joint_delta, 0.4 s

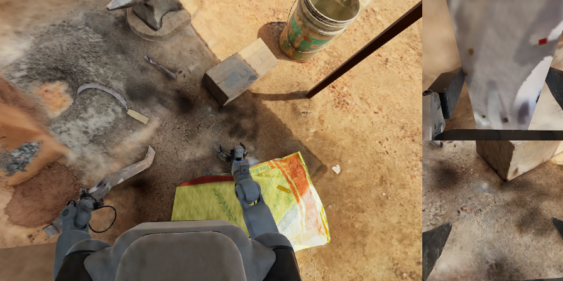R joints -92 67 22 115 21 -26 9, 415 -219 244, 81 10 -58, 12 -99 0, 101. L joints 105 -70 -50 -103 -139 -26 -44, 183 452 93, 28 14 -95, 64 71 29, 76. Camera 152 -6 1320, 25 -11 -96, -2 -99 10

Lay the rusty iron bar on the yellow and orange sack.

L514521470421504471425459
